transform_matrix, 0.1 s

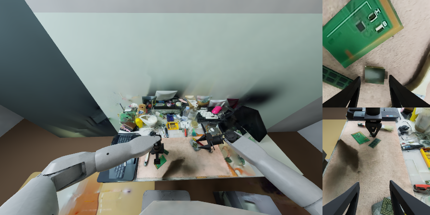R 423 -217 135, -3 87 -49, 100 4 1, 45. L 403 89 20, 0 0 -100, -5 100 0, 44. Base. Camera 157 59 801, 69 0 -72, 0 -100 0
right matrix: -0.026 0.999 -0.033 0.423 0.492 0.041 0.870 -0.217 0.870 0.007 -0.492 0.135; gripper: 0.045
left matrix: -0.999 -0.054 -0.004 0.403 -0.054 0.999 0.005 0.089 0.003 0.005 -1.000 0.020; gripper: 0.044
base: 0.000 0.000 0.000

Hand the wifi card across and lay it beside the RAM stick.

right matrix: -0.026 0.999 -0.032 0.423 0.491 0.041 0.870 -0.217 0.871 0.007 -0.491 0.135; gripper: 0.046
left matrix: -0.999 -0.048 -0.015 0.396 -0.048 0.999 -0.003 0.083 0.015 -0.003 -1.000 0.037
